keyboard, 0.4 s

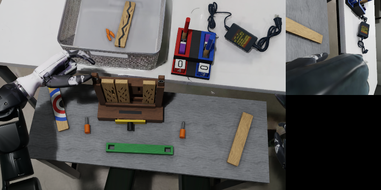R 368 833 218, -32 55 77, 12 -78 61, 22, tips -29 87 167, -31 134 176, -32 98 117, -51 101 113, -69 103 108. L -125 699 334, 98 15 -13, 14 -8 99, 28, tips -12 97 168, -14 144 179, 0 104 118, 20 108 119, 38 109 119. Camera 875, 0 93 36, 100 0 0

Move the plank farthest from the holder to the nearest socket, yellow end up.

R> z6 L> a1 f24 k4 q4 l7 x1
